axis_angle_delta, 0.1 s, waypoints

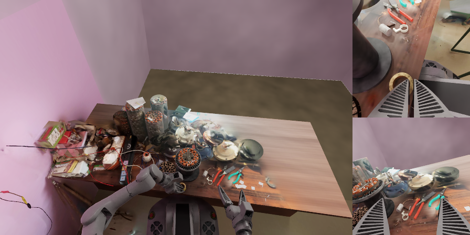R 367 -263 200, 94 0 -35, -10 -96 -26, 119. L 436 -1 34, 8 -49 -87, -99 -16 0, 8. Camera -44 8 1221, 68 2 -73, 0 -100 -2

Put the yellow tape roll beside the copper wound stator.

right gripper: 11.9
left position: -0.2 -0.3 -0.5; rotation: 0.06 0.13 -0.99 0.3; gripper: 0.0
